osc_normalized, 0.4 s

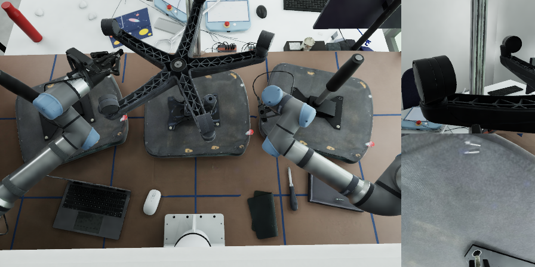R 564 -458 92, 11 -52 -85, 99 16 3, 12. L 677 251 426, 79 -57 -22, -59 -81 0, 0. Camera 124 -29 1131, 32 0 -95, -2 -100 0

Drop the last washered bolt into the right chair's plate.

[0.000, -0.001, -0.021, 0.000, 0.000, 0.000, 0.99, 0.000, 0.000, 0.000, 0.000, 0.000, 0.000, 1.00]
